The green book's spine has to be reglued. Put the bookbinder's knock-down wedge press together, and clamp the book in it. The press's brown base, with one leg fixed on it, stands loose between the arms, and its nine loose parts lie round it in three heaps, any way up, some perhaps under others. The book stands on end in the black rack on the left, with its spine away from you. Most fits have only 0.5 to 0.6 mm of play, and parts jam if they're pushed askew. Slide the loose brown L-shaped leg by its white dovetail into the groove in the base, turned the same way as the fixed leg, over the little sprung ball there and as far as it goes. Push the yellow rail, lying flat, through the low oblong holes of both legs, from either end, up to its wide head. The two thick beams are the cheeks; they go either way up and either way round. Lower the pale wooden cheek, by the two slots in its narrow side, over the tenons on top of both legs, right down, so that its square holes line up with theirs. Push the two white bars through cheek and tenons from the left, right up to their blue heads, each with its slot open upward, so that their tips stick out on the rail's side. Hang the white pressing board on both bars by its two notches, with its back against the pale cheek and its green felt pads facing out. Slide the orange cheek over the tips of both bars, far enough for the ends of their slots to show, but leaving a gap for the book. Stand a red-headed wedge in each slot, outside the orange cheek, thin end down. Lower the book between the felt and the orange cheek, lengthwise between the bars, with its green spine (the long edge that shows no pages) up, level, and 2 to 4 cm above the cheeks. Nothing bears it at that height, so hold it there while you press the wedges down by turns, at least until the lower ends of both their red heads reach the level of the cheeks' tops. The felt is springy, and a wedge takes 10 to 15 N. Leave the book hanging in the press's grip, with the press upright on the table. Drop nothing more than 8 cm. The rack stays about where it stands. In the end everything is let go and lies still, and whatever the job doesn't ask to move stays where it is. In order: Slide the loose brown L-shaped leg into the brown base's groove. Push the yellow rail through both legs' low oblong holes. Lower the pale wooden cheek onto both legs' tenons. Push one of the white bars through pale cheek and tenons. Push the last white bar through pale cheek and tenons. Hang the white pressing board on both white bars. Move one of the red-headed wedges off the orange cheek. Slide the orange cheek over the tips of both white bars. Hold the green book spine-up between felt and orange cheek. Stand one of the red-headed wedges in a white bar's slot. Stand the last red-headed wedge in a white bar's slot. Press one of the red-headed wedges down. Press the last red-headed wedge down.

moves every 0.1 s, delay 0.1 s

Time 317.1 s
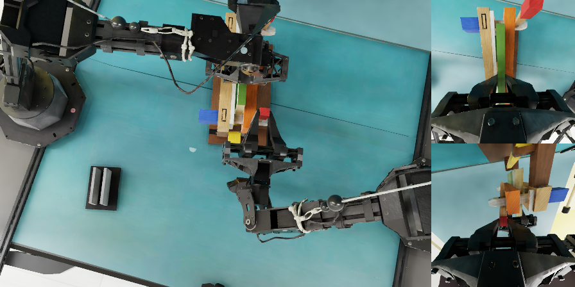C576 R527695313506501600401486506018 L515700335499597525600503494015

R501513500
R501515500
R501515500
R501515500
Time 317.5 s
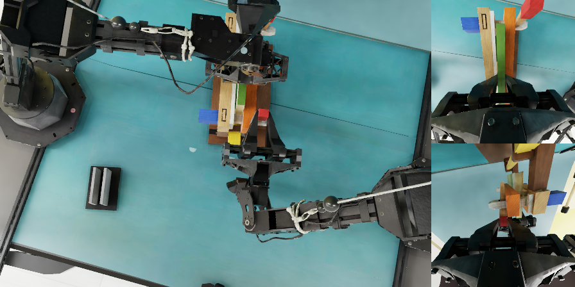C576 R527696313505500600401486505018 L515700335498597525600503493015

R502513500497501500490
R502512501497501500490
R502512500497501499490
R502512501497501499490
R502511501497501500490
R502511501497502499490
R502511500496501500490
R502511501497501499490
R502511501497501499490
R502510500497501500490
R502511500497501500490
R503511501497502499490
R503511501497502499490
R502511501497501499490
R502511500497501500490
R502510501497501500490
R502511501497502500490
R502511501497502500490
R502505501498501500490
R501500500500500500490
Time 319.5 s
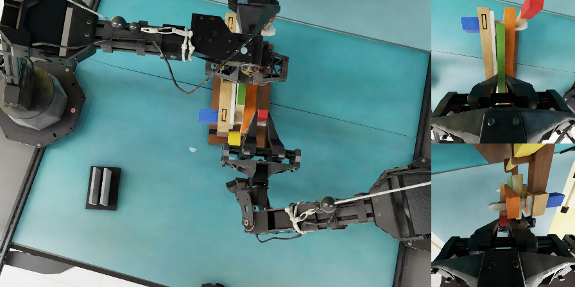C576 R527697313505499600401486505018 L515700335498597525600503493015

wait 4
R501502500
R501502500
hold
hold
R500501500499500501515
R500501500499500500515
R500500500500500500512
hold
R499498500
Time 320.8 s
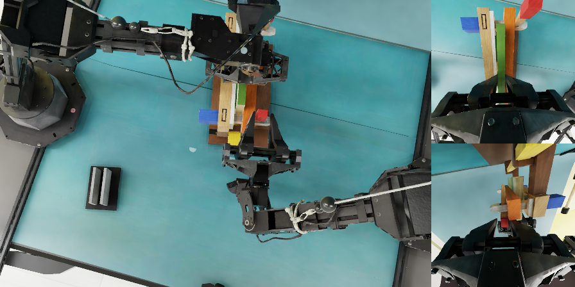C576 R527698313506500600401486506031 L515700335499597525600503493015

hold
hold
hold
hold
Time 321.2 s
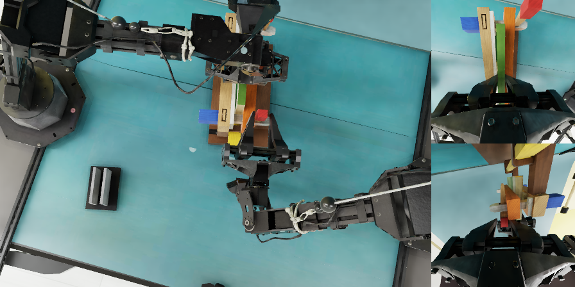C576 R527698313505500600401486505031 L515700335499597525600503493015

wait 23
R499500490
R498500479
R501502466499500501500
R503503458
R503503465
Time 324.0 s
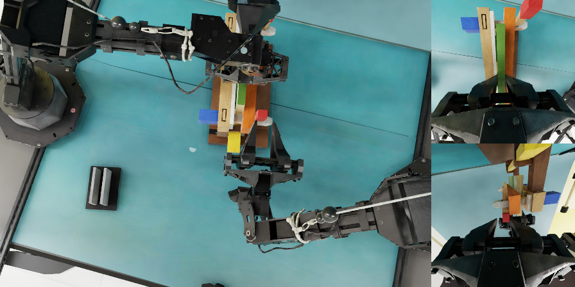C576 R528698307506500600401487506031 L515700335499597525600503493015

R514505473497503501500
R526509479496507501500
R534510480495508501500
R525506485497505501500
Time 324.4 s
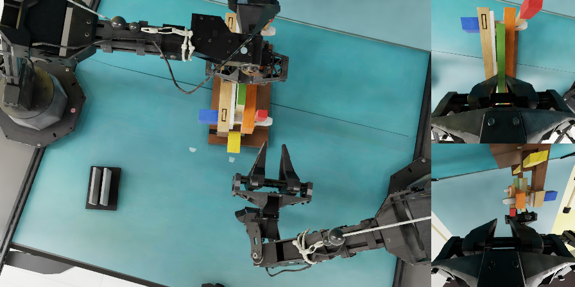C576 R534700297511503599402486511031 L515700335499597525600503493015

R527506490496508501500
R534509494495512501500
R538510496495514501500
R539511496494516501500
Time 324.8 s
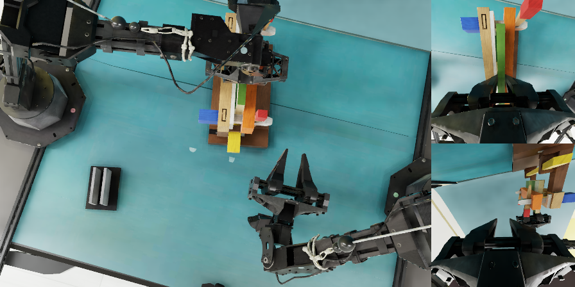C576 R545703294522508597404485523031 L515700335499597525600503493015

R541512498493518501500
R531509499495514500500
R532509501495516500500
R537511501495520500500
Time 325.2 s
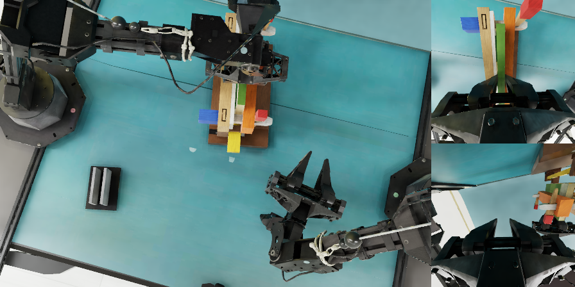C576 R556706293538515591409487540031 L515700335499597525600503493015

R541511500494523501500
R541511499494524500500
R538511496494524500500
R536511494494524500500
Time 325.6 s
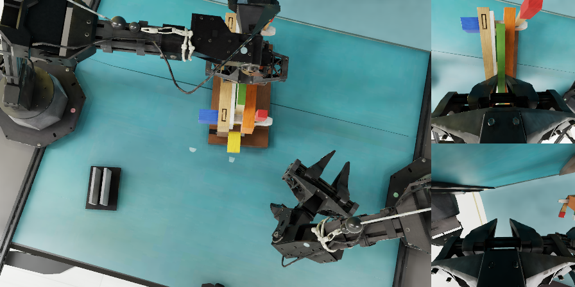C576 R568709293557521580420489559031 L515700335499597525600503493015

R533510493494524501500
R532509492494524501500
R529508489495524501500
R527508488495524501500
